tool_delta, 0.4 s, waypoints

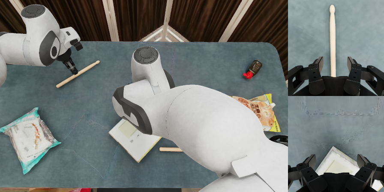R 8 783 305, 0 100 0, 99 0 -14, 85. L -319 768 446, 1 100 0, 60 -1 -80, 50. Camera 858, 1 93 37, 100 -1 0

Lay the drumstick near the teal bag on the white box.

R405598440500500580499 L508492561500498499500
